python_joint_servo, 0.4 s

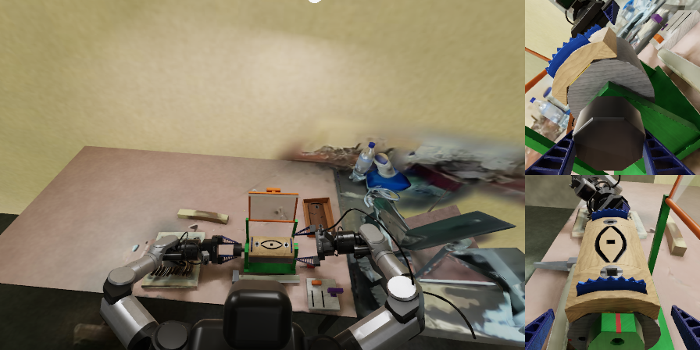R joints 82 -132 -73 -80 -9 -74 -24, 399 -179 162, 3 97 -26, 100 -1 8, 102. L joints 111 149 95 -82 19 -64 85, 405 72 105, 0 -100 1, -65 -1 -76, 54. Camera -91 -22 1077, 70 -1 -71, 2 -100 3
right.servo_j([1.428, -2.310, -1.278, -1.398, -0.164, -1.299, -0.419])
right.gripper.move(0.102)
left.servo_j([1.932, 2.602, 1.654, -1.423, 0.332, -1.120, 1.479])
left.gripper.move(0.054)

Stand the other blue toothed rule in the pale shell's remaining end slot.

right.servo_j([1.430, -2.332, -1.279, -1.430, -0.163, -1.253, -0.431])
right.gripper.move(0.103)
left.gripper.move(0.030)
